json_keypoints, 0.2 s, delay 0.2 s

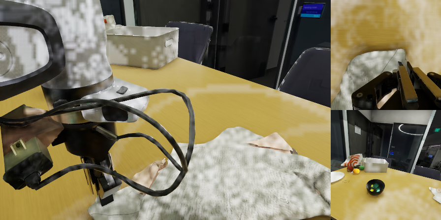R 315 -67 28, 0 0 -100, 33 95 0, 9. Camera 164 -322 338, 70 54 -47, 60 -80 -3
{"arm": {"points": [315.2, -66.4, 148.5, 310.5, -80.3, 28.5, 320.1, -52.7, 28.5]}}

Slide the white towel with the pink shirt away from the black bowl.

{"arm": {"points": [315.9, -65.3, 149.5, 312.4, -77.3, 29.5, 320.4, -53.9, 29.5]}}
